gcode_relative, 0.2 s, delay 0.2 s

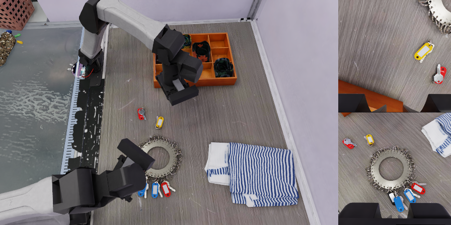R 191 -231 139, 37 42 -83, 75 -67 -1, 10. L 317 114 107, 3 -7 -100, -93 -36 0, 27. Camera 291 -361 832, 3 45 -89, 100 -7 0

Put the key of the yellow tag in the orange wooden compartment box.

T1 G91 G1 X0.0 Y0.0 Z0.0 A0.0 B0.0 C0.0 S11.6
T2 G91 G1 X-7.8 Y-18.5 Z-7.5 A0.7 B0.3 C-7.9 S28.0
